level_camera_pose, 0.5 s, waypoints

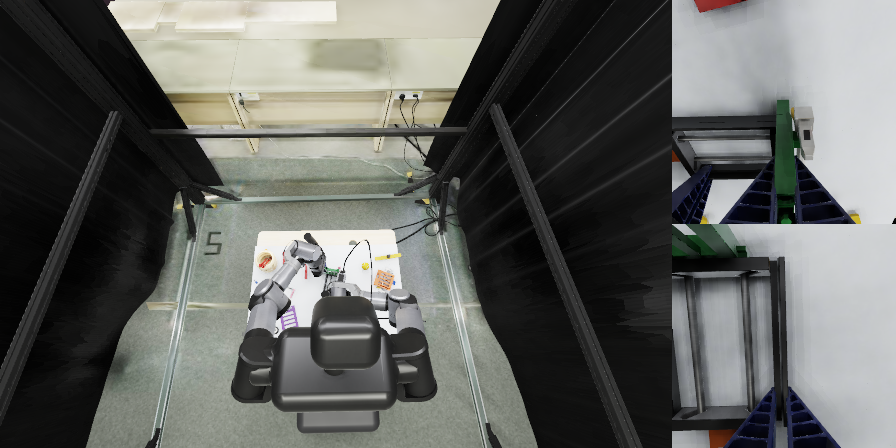R 30 1427 248, 5 97 25, 98 0 -17, 10. L -47 1373 368, 25 97 -5, 17 1 98, 13. Camera 1440, 1 91 42, 100 -1 0
R508857312505597525598500483010 L488843342525597495517501598013

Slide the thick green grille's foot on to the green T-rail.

R508857312505597525598500483000 L492843341525597495518500598000
